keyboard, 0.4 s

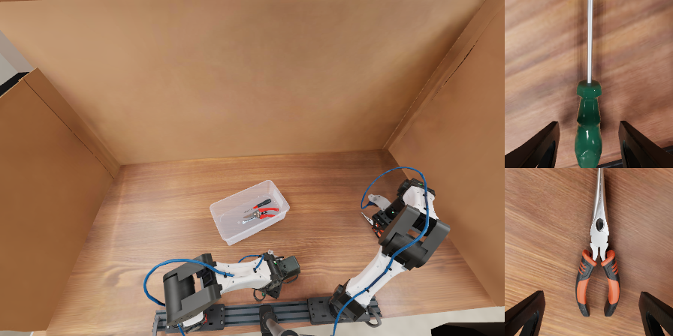R 519 830 351, -1 100 -2, 89 2 45, 71. L 26 883 131, -2 100 -1, 93 1 -36, 47. Camera 900, -2 78 62, 100 3 0

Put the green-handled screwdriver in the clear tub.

L> x47
